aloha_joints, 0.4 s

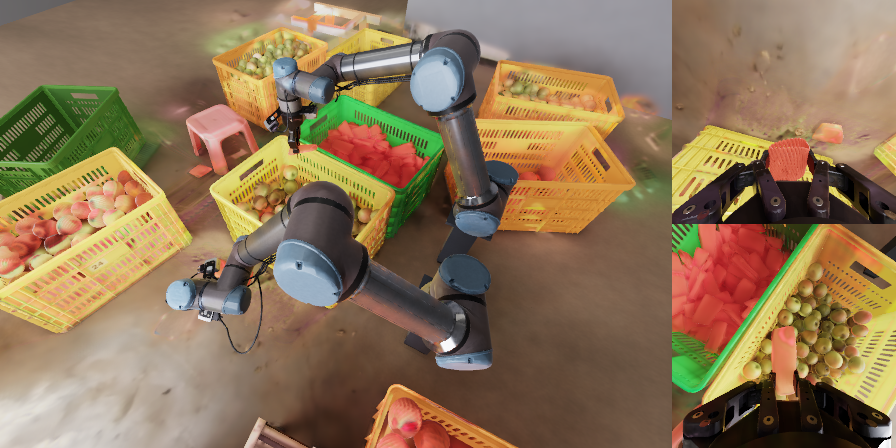R joints 88 -58 80 -110 -90 -26, 690 -90 431, -1 0 -100, -42 91 0, 29. L joints 109 -39 89 -137 -119 97, 632 416 206, 11 -49 -87, 97 22 -1, 61. Camera 106 658 1191, 29 -53 -80, -88 -48 0
[1.898, -0.674, 1.551, -2.392, -2.081, 1.696, 0.69, 1.539, -1.015, 1.389, -1.928, -1.570, -0.452, 0.33]

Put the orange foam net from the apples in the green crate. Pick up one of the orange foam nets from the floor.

[1.901, -0.711, 1.561, -2.365, -2.091, 1.678, 0.24, 1.487, -1.044, 1.431, -1.949, -1.566, -0.490, 0.00]
